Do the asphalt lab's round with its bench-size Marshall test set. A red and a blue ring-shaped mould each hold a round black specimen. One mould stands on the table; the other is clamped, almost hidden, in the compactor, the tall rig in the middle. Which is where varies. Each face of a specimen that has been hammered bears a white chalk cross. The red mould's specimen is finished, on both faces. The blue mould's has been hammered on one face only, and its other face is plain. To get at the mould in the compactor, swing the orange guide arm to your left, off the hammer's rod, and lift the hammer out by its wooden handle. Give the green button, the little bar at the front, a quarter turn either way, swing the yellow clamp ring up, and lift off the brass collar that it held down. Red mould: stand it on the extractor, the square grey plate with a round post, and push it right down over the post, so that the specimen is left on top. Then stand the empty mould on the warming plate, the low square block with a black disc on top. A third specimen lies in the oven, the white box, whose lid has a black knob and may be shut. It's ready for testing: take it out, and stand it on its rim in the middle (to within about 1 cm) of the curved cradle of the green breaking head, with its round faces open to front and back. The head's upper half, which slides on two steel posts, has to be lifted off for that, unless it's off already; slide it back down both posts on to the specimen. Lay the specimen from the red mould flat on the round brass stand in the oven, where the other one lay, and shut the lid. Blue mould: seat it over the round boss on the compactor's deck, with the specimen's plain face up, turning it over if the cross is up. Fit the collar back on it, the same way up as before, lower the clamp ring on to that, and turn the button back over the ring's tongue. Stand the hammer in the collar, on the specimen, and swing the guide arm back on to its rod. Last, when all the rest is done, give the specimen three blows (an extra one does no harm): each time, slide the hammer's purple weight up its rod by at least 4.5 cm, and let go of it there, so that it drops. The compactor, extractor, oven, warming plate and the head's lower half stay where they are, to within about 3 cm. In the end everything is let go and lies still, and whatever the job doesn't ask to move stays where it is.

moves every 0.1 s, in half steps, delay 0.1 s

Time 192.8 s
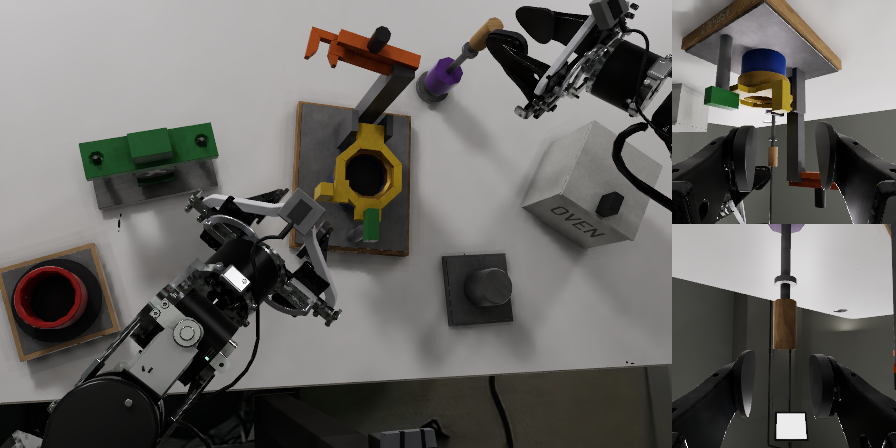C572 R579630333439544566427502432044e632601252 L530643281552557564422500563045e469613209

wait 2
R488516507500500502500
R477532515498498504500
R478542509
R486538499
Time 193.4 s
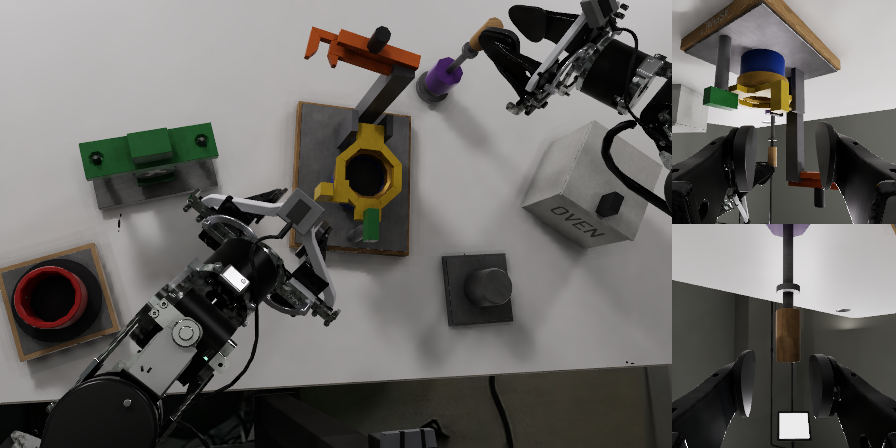C572 R577634335439543566426500432044e630602253 L529643282552557564422500563045e469613209

R494530496
R498526496
R496518496496498498461e500496504
R496510496498500498461e502494504
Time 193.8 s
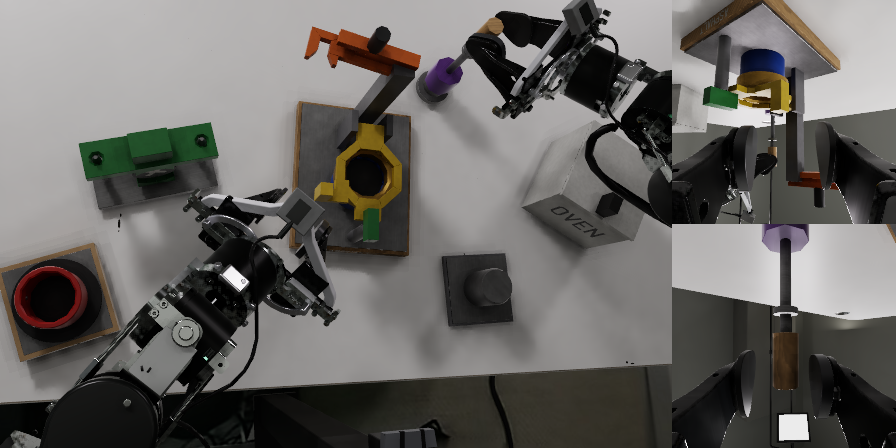C572 R576639334438544566427500432032e629603254 L529643282552557564422500563045e469613209

R498502498500500498475
R498500498500498500486
R498498498500498502486
R498498498500498502486
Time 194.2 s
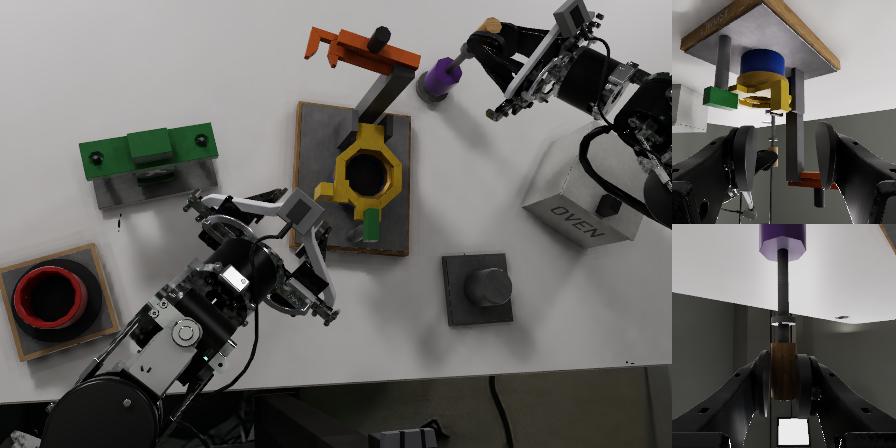C572 R576639335439544566426500432020e629603254 L529643282552557564422500563045e469613209

hold
hold
R498470506502500504490
R499442512506502506490
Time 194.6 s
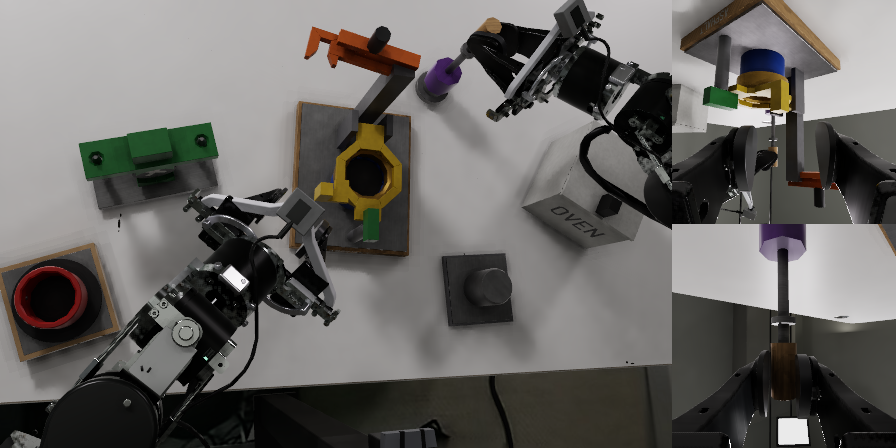C572 R576639334439545565427499432020e629602254 L529643282552557564422500563045e469613209

R499440512508502504490
R499442518510502504490
R501458516508502504490
R501470512506502504490
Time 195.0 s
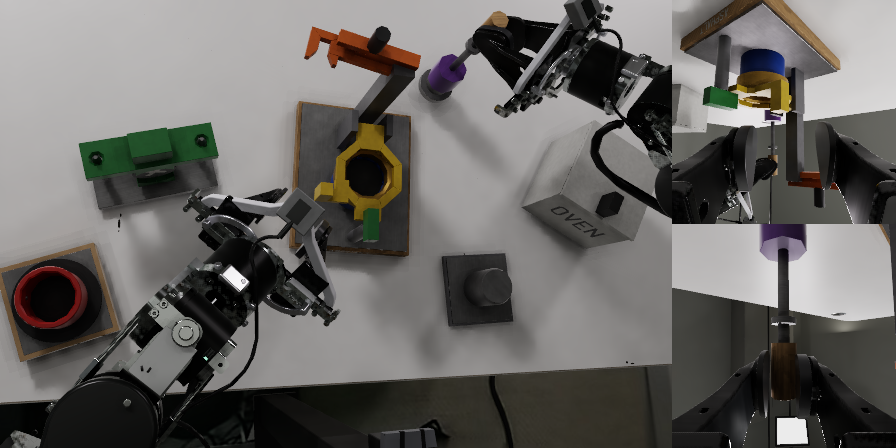C572 R575634334438545565427499431020e630601255 L529643282552557564422500563045e469613209

R499472512506502504490
R499474512508502504490
R499472514508502504490
R499472514508502504490
